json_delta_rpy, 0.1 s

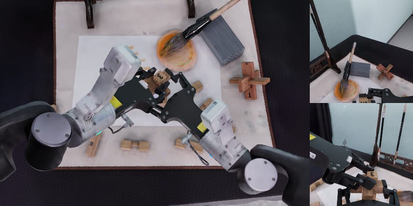R 412 -4 140, 73 68 0, 68 -73 1, 61. L 414 1 168, 57 -65 -50, -76 -65 -3, 31. Camera 143 -5 860, 31 1 -95, -3 -100 -2

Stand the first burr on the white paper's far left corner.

{"right": {"grip": 0.27}, "left": {"position": {"x": 0.9, "y": -1.0, "z": -0.6}, "grip": 0.45}}
